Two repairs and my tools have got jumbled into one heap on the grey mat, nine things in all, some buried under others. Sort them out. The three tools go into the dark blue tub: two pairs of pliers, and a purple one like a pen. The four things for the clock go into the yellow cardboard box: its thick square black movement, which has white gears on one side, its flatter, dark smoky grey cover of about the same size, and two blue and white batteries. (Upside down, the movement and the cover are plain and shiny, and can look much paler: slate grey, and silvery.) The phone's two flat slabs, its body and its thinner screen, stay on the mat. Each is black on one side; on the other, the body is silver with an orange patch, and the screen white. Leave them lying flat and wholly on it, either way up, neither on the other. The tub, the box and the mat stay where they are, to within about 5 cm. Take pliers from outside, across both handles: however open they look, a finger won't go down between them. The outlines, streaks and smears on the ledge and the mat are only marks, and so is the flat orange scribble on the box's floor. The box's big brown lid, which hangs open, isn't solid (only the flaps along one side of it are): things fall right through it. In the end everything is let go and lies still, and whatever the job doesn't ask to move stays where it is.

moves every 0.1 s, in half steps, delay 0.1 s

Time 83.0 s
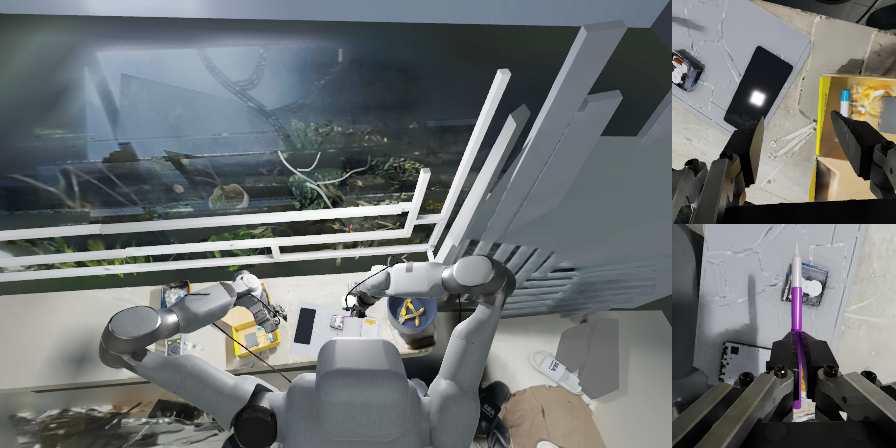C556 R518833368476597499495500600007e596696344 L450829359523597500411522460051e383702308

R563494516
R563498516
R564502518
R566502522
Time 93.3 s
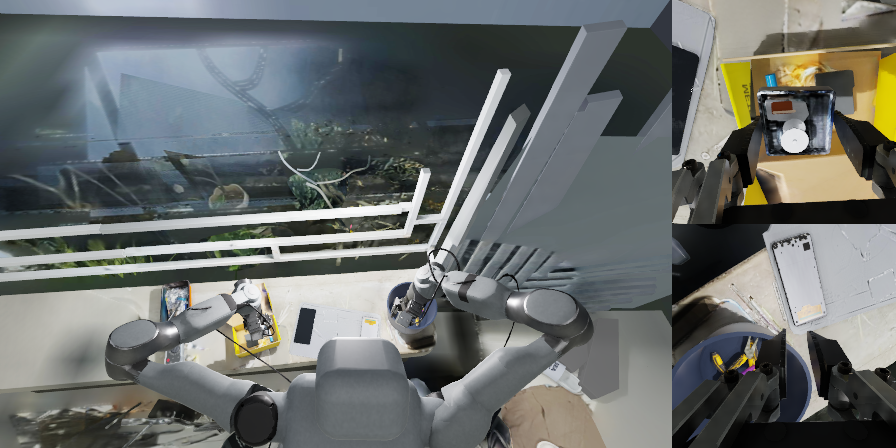C556 R555817360475597502411477540019e625687315 L428843357501600500404501472053e377719304

L442536490500488500490
L449542487499488498490
L468546489498492501490
L488544494
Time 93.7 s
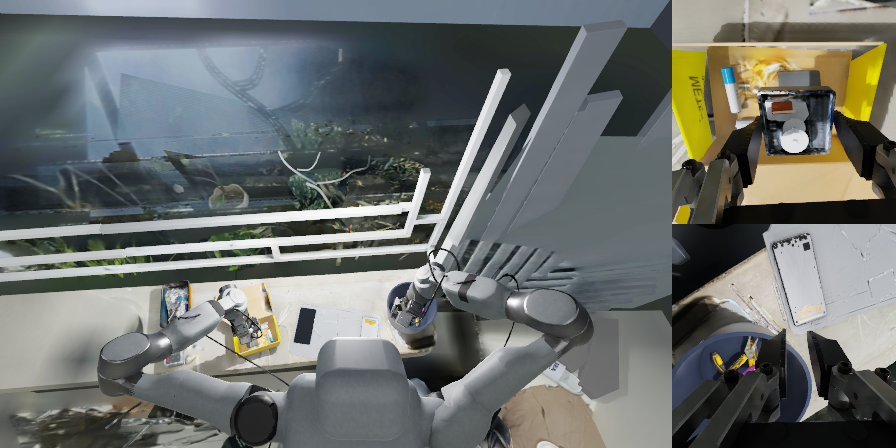C556 R555817360476597502411477540019e625687315 L418850355501600501407501464053e375722298

L500538496
L497530495
L498526496
L499520498
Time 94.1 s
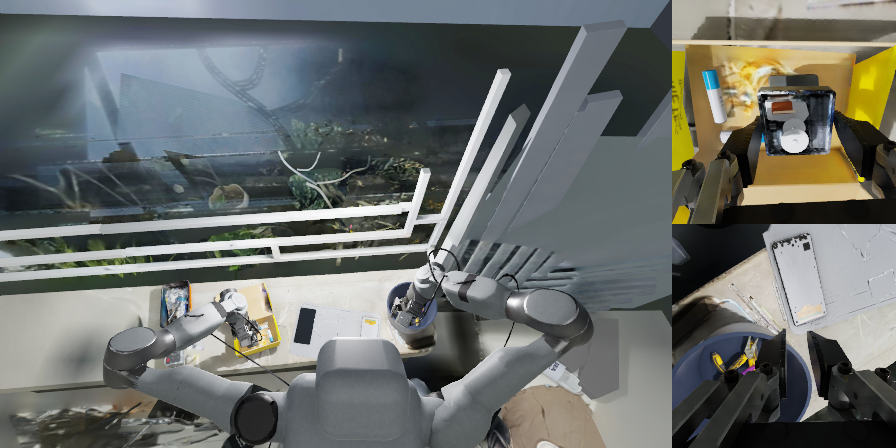C556 R555817360476597502411477540019e625687315 L417856355500600501407501464053e376723301

L499518498
L499518498
L501518497
L501516497
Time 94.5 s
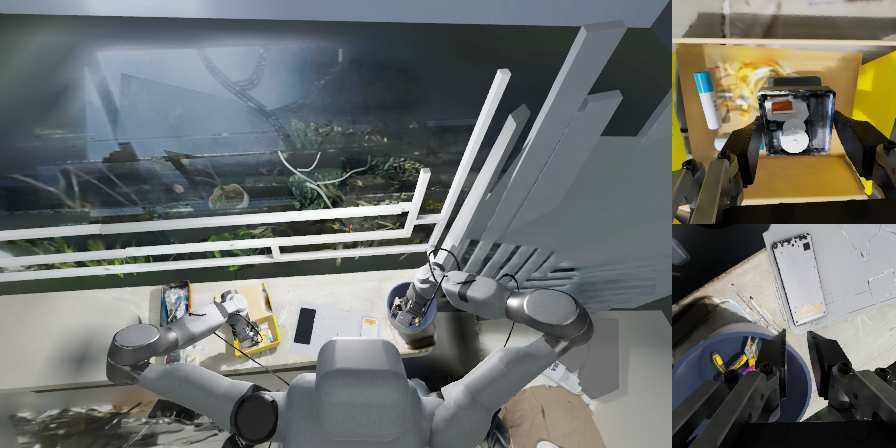C556 R555817360476597502411477540019e625687315 L417860355500600501407500464053e377723304

L501510497
L499506498
hold
hold
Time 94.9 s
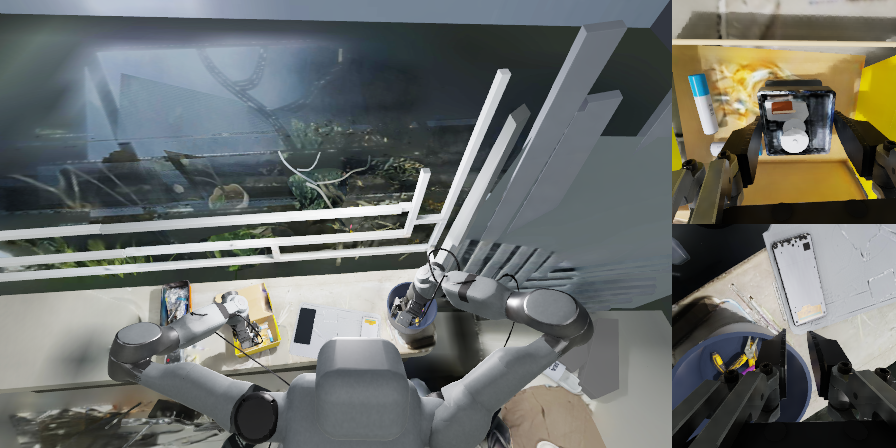C556 R555817360476597502411477540019e625687315 L417861355500600500407500464053e377724305

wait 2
L502500499499502498514
L500500500499500498511
L498498501500500500509
hold
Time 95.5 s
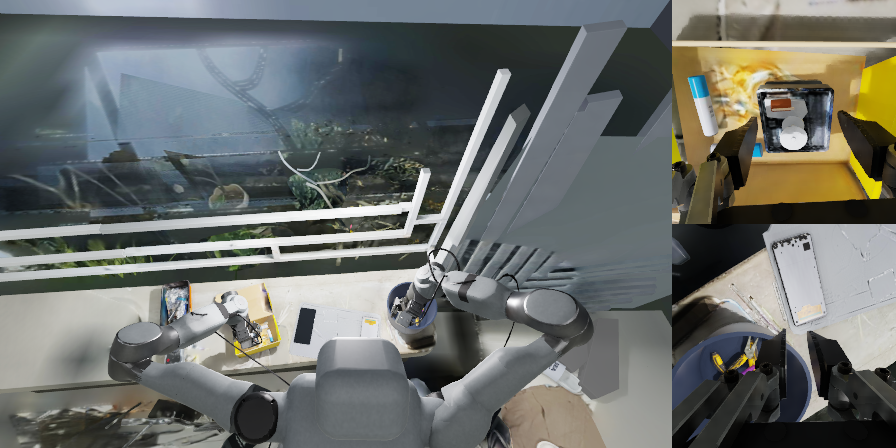C556 R555817360476597502411477540019e625687315 L417861355501600500407501464061e377724305

L503464501
L506432499
L538412510503498492500
L566406517504498485500
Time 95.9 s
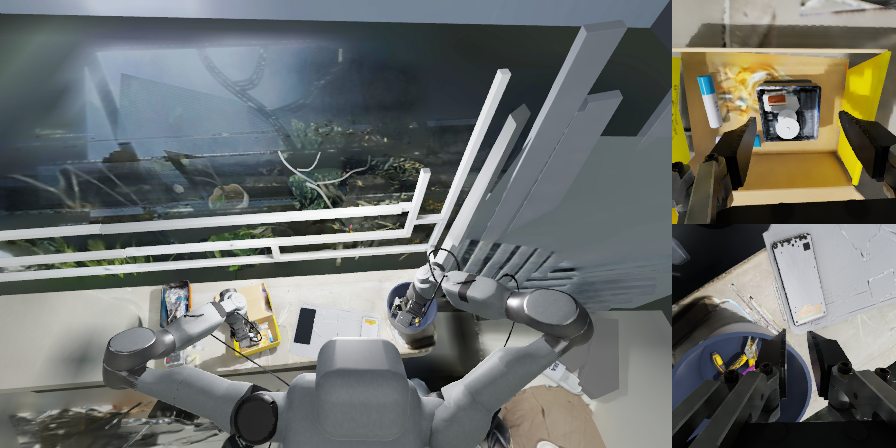C556 R555817360476597502411477540019e625687315 L417853354501600499407500463062e376722300

L587412520502498481500
L596422520502498481500
L599428521502498481500
L598428519502498481500
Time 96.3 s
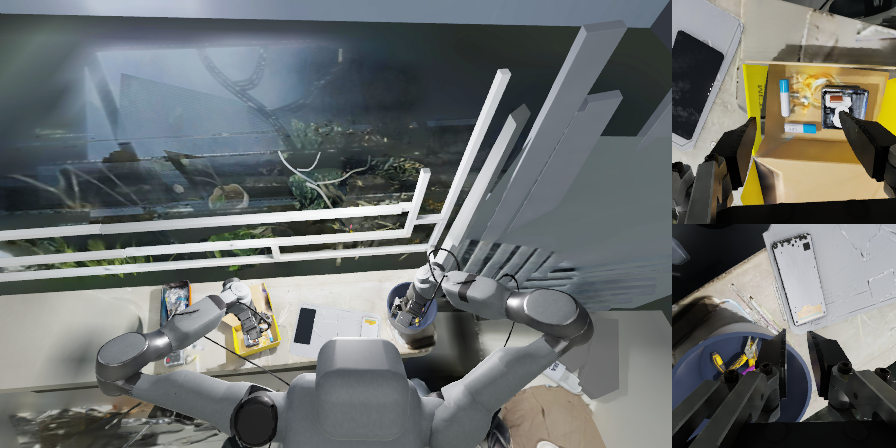C556 R555817360476597502411477540019e625687315 L434837356513599499409512460062e375720297

L581438516501500484500
L569448514501500488500
L536472509502500495500
L513488505
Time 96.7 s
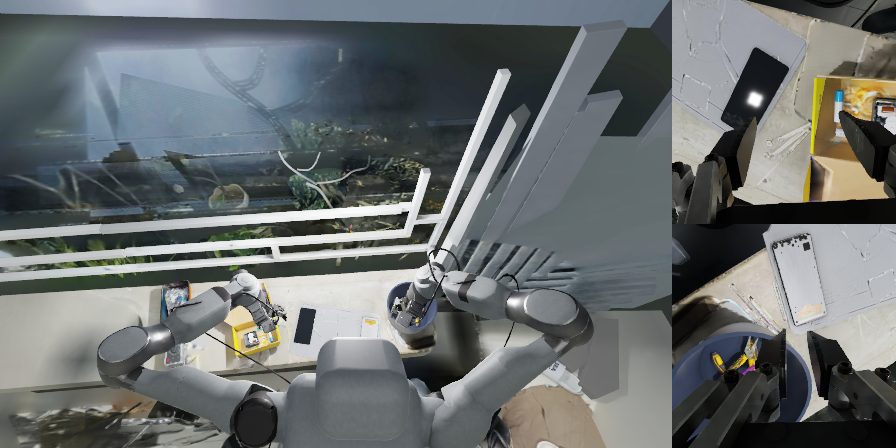C556 R555817360476597502411477540019e625687315 L449827359523597499411521459062e376717300

hold
hold
hold
hold
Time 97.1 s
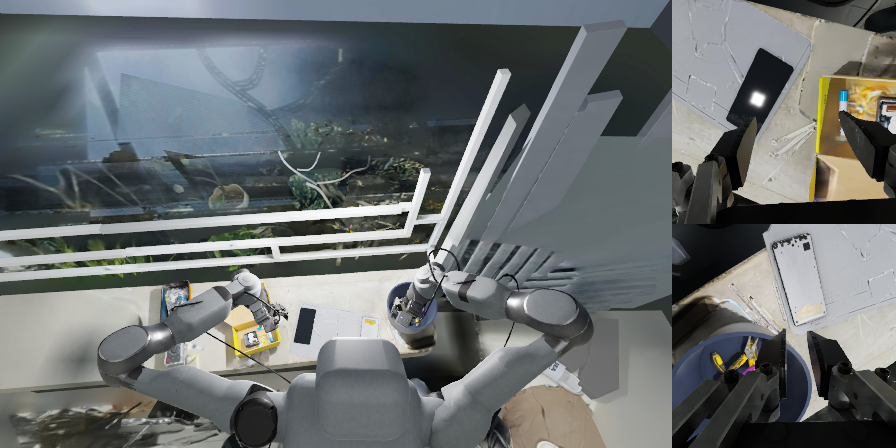C556 R555817360476597502411477540019e625687315 L450826359523597500411521459062e376717301

hold
hold
hold
hold
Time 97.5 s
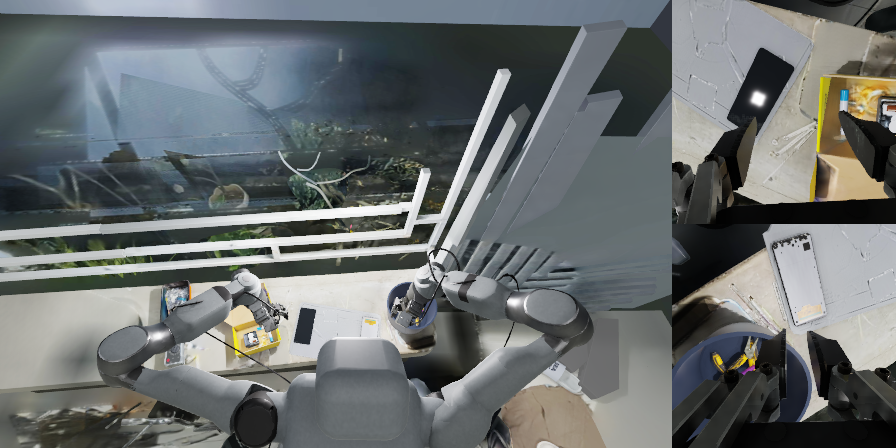C556 R555817360476597502411477540019e625687315 L450826359523597500411521459062e376717300

hold
hold
hold
hold
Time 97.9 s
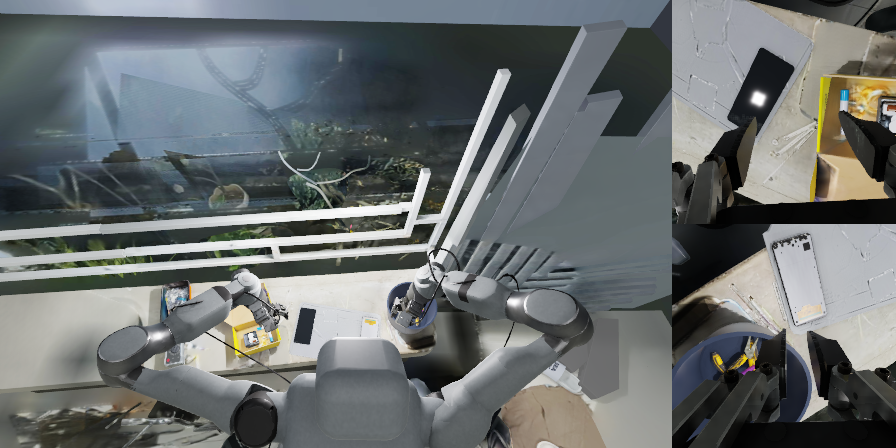C556 R555817360476597502411477540019e625687315 L450826359523597500411521460062e376717300

done
